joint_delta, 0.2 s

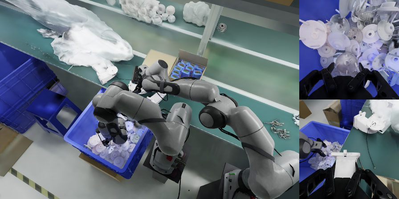R joints 57 72 20 -52 11 145 -59, 279 622 451, -19 52 -83, 94 35 0, 64. L joints 95 72 -4 -114 -35 187 59, -61 659 123, 0 0 -100, 93 -36 0, 88. Camera -329 188 1528, 46 23 -86, 45 -89 0

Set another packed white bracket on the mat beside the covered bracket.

R501501499500499501501460
